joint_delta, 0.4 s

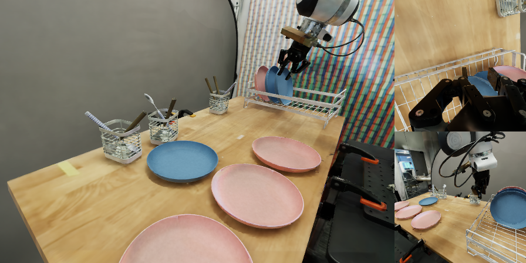R joints -33 9 2 -132 25 156 49, 514 -291 204, 33 1 -94, 92 -21 32, 37. Camera 230 630 319, 59 -69 -42, -75 -66 3

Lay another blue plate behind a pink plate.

R366534540593872495001499
